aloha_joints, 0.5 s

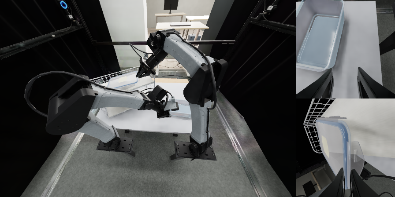R joints 32 120 130 -81 -45 30, 316 105 280, -17 72 -67, 11 -66 -74, 12. L joints -51 86 43 -9 21 28, 186 -92 89, 10 -68 -73, -99 -9 -5, 39. Camera -90 7 570, 63 7 -77, 8 -100 -3
[-0.886, 1.501, 0.757, -0.149, 0.359, 0.484, 0.39, 0.555, 2.088, 2.271, -1.411, -0.777, 0.516, 0.12]

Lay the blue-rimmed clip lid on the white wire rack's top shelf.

[-0.919, 1.709, 1.064, -0.364, 0.344, 0.621, 0.40, 0.575, 2.213, 2.365, -1.397, -0.731, 0.491, 0.00]
